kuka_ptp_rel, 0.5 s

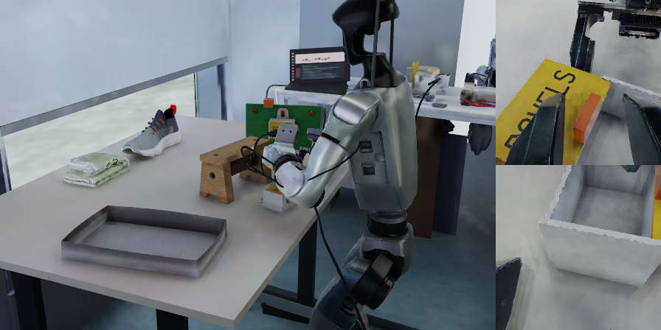R joints -6 -52 15 -3 22 -5 70, 192 -104 22, 3 86 -50, 100 -4 0, 79. L joints -30 32 -37 -21 -21 31 -36, 225 -64 64, 12 -92 -38, -99 -12 -1, 28. Camera -339 1240 549, 45 -83 -33, -88 -47 0

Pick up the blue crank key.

R: PTP_REL {A1 9.38, A2 -7.68, A3 -9.62, A4 -2.63, A5 7.68, A6 0.15, A7 -0.30}
R: GRIP(79.8)
L: PTP_REL {A1 -8.31, A2 5.33, A3 12.87, A4 -16.25, A5 -14.30, A6 25.57, A7 2.66}
L: GRIP(26.8)
